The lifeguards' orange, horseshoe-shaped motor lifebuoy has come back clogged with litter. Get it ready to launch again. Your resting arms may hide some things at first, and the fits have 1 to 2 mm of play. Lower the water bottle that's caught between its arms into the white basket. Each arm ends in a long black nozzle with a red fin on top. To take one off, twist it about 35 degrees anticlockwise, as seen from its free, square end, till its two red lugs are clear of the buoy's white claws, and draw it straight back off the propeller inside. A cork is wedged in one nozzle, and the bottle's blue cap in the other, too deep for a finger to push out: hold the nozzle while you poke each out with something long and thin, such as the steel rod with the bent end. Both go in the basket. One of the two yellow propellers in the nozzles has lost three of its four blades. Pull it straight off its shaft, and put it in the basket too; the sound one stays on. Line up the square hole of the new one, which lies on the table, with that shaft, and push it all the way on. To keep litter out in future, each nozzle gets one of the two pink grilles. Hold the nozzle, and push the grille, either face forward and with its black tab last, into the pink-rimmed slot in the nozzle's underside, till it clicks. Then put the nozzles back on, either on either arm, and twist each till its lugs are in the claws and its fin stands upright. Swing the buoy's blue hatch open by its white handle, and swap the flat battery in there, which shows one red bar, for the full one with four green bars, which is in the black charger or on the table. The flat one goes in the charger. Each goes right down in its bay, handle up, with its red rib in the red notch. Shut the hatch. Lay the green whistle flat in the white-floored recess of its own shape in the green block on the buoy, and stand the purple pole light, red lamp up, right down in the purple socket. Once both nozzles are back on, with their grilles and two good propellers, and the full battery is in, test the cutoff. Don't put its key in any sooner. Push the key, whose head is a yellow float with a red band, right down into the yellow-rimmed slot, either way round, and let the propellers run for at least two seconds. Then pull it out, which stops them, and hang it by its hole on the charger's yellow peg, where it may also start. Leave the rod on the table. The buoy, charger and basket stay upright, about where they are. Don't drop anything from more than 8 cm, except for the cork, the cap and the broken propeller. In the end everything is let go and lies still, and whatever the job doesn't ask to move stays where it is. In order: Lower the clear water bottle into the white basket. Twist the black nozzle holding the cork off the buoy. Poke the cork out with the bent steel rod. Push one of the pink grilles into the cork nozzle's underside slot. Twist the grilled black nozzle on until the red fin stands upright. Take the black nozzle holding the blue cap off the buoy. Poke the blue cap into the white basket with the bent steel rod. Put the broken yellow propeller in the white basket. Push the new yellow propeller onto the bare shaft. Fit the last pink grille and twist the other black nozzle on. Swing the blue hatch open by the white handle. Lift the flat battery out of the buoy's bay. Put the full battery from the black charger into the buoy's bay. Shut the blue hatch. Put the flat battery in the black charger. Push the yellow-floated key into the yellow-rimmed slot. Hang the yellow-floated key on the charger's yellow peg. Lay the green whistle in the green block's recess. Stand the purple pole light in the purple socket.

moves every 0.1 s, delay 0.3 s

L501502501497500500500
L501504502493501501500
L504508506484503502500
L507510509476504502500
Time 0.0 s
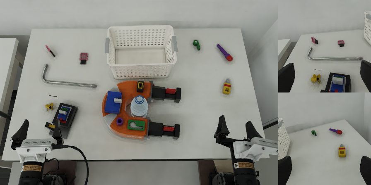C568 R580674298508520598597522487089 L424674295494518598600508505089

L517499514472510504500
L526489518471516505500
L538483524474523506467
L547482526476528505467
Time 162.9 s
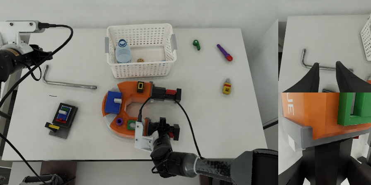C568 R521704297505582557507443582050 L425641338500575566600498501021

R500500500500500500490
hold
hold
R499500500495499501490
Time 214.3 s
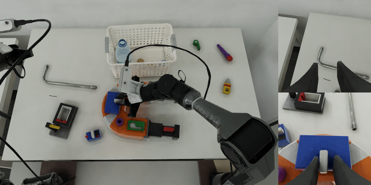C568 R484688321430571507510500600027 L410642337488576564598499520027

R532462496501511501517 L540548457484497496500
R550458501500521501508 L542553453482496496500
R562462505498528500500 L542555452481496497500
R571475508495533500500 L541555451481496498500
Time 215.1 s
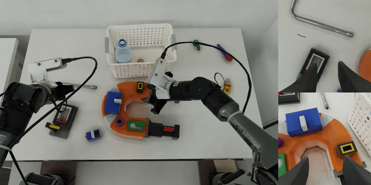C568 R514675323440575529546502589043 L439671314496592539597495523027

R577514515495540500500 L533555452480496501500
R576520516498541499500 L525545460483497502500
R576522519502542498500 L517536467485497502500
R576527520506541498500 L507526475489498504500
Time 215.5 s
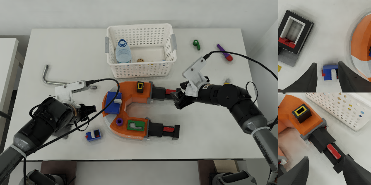C568 R541678325458580543579509561043 L454687300499597523596494526027

R576529522510540497500 L501520479491499505500
R573533521514537494500 L495514483492499506500
R571536519516535492500 L492510486493499506500
R556534519519527493500 L490508488494500506500
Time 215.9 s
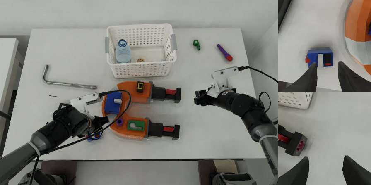C568 R566687328483581556598507519043 L461694294502599515596493528027

R543528519522519494500 L489508488494500506500
R529520520522512496500 L489508488494500507500
R520513519521507496500 L488508488494500507500
R513504518518504496500 L489507489494500506500
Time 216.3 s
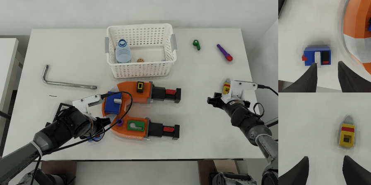C568 R586703330511574566598501483043 L462695293503599515596493529027

R508498516515502496500 L491504492496500505500
R503493515512499497500 L494502496498500503500
R500490513510498498500 L497501498
R499489512509498498500 L498501499
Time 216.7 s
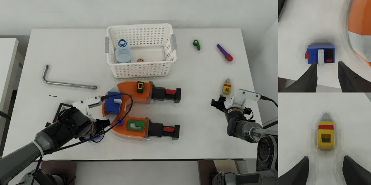C568 R592710332519566573596501474043 L460696291500599511596497529027

R497489512509497498500
R497489512508497497500
R497489512508497497500
R497489510507497498500
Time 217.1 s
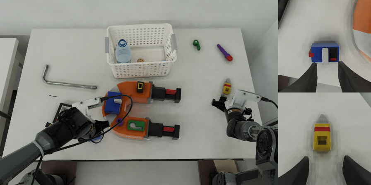C568 R593710332520565574596501472043 L460697291498599510596499529027

R497490509506498498500
R497493506504498499500
R499496504
R500498502
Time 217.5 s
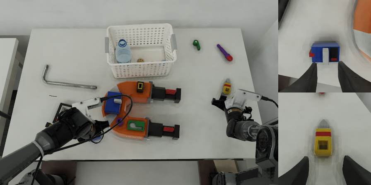C568 R593708334520561577597501474043 L460697291498599510596499529027

hold
hold
hold
R501501505501501499500 L500505501
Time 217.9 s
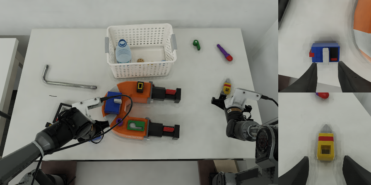C568 R592707335519559578597501475043 L460697291498599510596499529027

R502503509 L499510501499500500500
R505506515502502498500 L500516502
R507507520503502498500 L500521504
R508506520503502498500 L501520505
R507505518 L502518505
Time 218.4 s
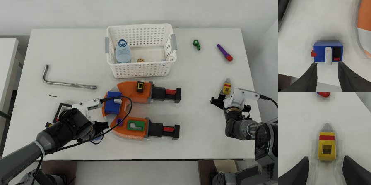C568 R592710336520560578597500475043 L459699290496600508596501529027

R505502513 L502512505
R504499510 L502508505
R503500505 L501504504
R503499503 L501502503
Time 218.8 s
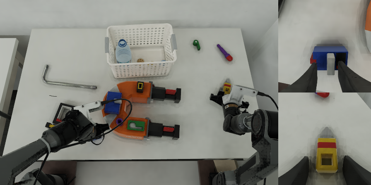C568 R594712341521558579597500474043 L458705290497600508596501529027

R502499502 L501501503
R502500501 L501500503
R502500501 L501500503
R502500501 L501500503
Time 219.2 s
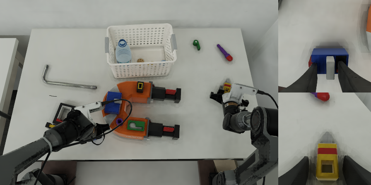C568 R594712343521557579597500474043 L459706290497600508596501529027

R502500501 L501500503
hold
hold
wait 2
R500500500499500500469 L500500500500500500473
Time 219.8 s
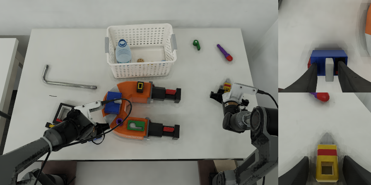C568 R594712343522557579597499474043 L459706291497600509596500530027

R500500500499500500469 L500500500500500500473
R500500499499500500483 L500500500500500500487
R500500499500500500487 L500500499500500500491
R500500499500500501487 L500500499500500500491
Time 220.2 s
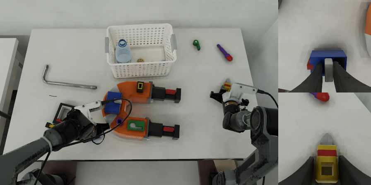C568 R594712343522557579597499474027 L459706291497600509596500529010

R500500499500500501487 L500500499500500500491
hold
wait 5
R500493499 L500494499
R500485499 L500487500
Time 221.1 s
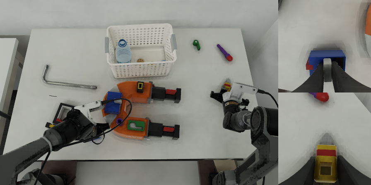C568 R595712343522557579597500474027 L459706291497600509596500529010

R494473499498501504490 L497476502500497500491
R489463501497502508490 L495466505501494500491
R475464503493503517490 L487471511502485499491
R463467505490504525490 L480479515502478498491
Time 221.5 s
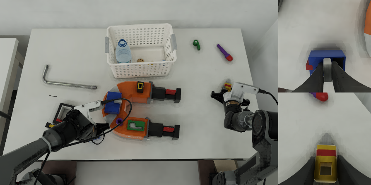C568 R594710342521560577596501474027 L458704291497600509596500529010

R457471503486507530490 L476486518502474498491
R457473499484510531490 L476487519503474497491
R452472497482513531490 L477488519504474497491
R448472496481514531490 L477488519504475497491
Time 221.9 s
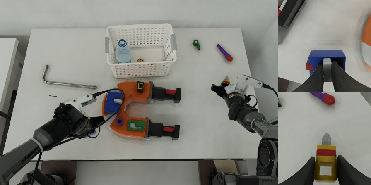C568 R584698341507574567590523464027 L452697295497599510587498550010

R440470495482515532490 L477487519504475498491
R432468494482516534490 L476487519504475498491
R424466493483519536490 L475487519503474499491
R420465493483520536490 L474487519502474499491
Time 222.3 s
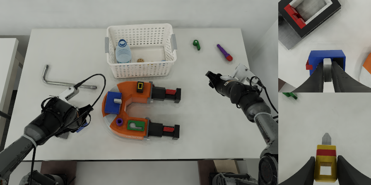C568 R570690340493585552574540445027 L446695300496599512572494569010

R421469492483520534490 L473488519499474500491
R423473492483520532490 L473489519497475501491
R431480492482517528490 L474492518495476502491
R438484492482515525490 L474493517494476502491
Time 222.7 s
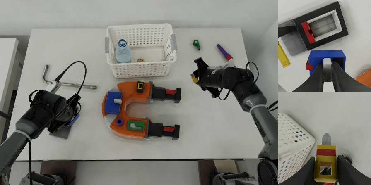C568 R547678339471586542540551424027 L439692306494599513549492587010

R443486492481512521490 L481503511496484502491
R446487492480510519490 L489512505498491502491
R448488491478508517490 L494512502499496501491
R449488489476507516490 L496510502
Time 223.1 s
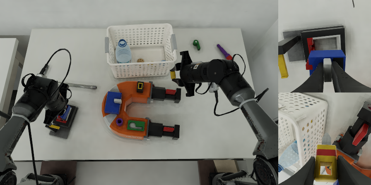C568 R528672338457583536510543410027 L431692311490599505526498596010

R451490488474505514490 L497504503
R452491487473504513490 L497501502
R462502487479501510490 L497498501
R472511487485499507490 L497498501
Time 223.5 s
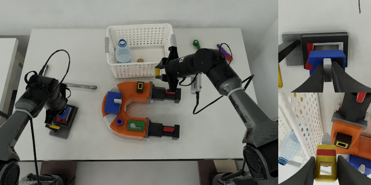C568 R514669337449583523493523403027 L431696312489599504525499597010

R481512487491498505490 L497498501
R486508488494497504490 L497498501
R488503489496497504490 L497498501
R489500489496497504490 L498498501
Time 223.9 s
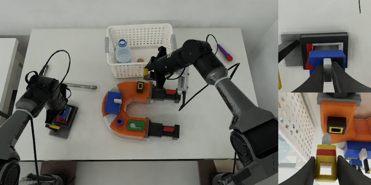C568 R506672337445583512489507401027 L431696312489599504525499597010

R489498488497497504490 L499498501
R489498488497497504490
R489497488497497504490
R489496488497496504490
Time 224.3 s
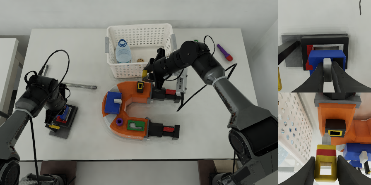C568 R506674337445583512488506401027 L430696312489599504523499597010

R492496490497497503490
R495497492497498502490
R498499494
R499499497
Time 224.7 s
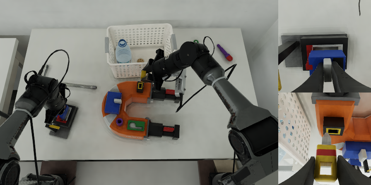C568 R504674336443581510489505401027 L430696312489599504523499597010

hold
hold
hold
hold
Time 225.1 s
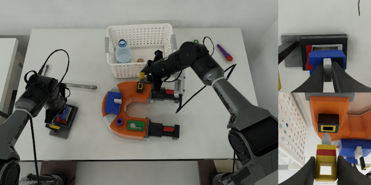C568 R504673334442581508490503401027 L430696312489599504523499597010

hold
L500503500
L499505500
L499508500
L500510500
L500509500
L500507500
L500505500
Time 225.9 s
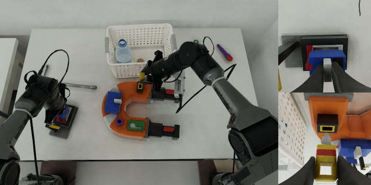C568 R504673334442581508490502401027 L430696312489599504523499597010

L500505500
L500508500
L500510500
L500508500
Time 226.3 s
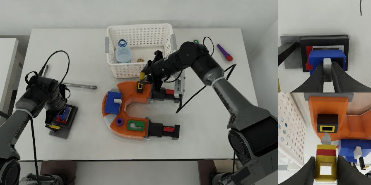C568 R504673334442581508490502401027 L430697312489599504523499597010

L500508501
L500509501
L500508500
L500509500
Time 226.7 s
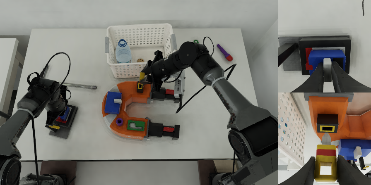C568 R504673334442581508490502401027 L430700312489599504523499597010

L500509500
L500508500
L500509500
L500509500
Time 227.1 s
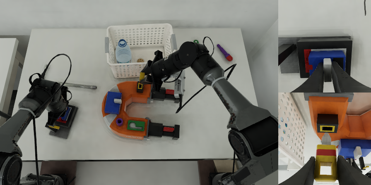C568 R504673334442581508490502401027 L430702312489599504523499597010

L500508500
L500505500
L500504499
L500500500
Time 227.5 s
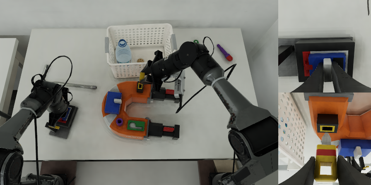C568 R504673334442581508490502401027 L430704312489599504523499597010

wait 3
R497501499
R495502499499499499490
R496505499
R498509501
R500511501
R501510501
R501509502
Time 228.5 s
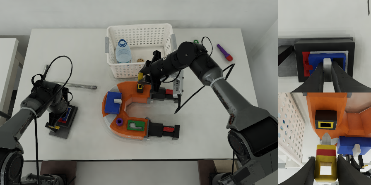C568 R502673333442581507491502400027 L430704312489599504523499597010

R501509502
R501509501
R501508501
R501507501
R501505501
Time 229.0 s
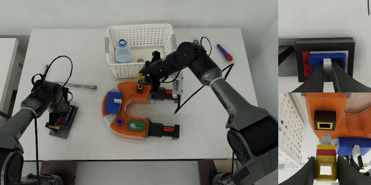C568 R502674333442581507491502400027 L430704312489599504523499597010

R501503501
hold
hold
hold
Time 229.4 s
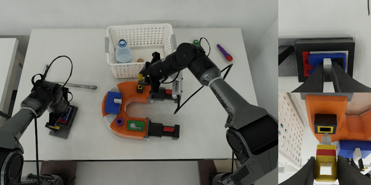C568 R502675334443582506491502400027 L430704312489599504523499597010

hold
R501496500
R502493501
R502497501
R501502501
R501502501
R502501501
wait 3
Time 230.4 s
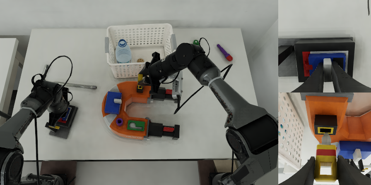C568 R502676334443582506492502400027 L430704312489599504523499597010

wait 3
R501503501
R501506501
R501506501
R500507501
R500507501
R500508501
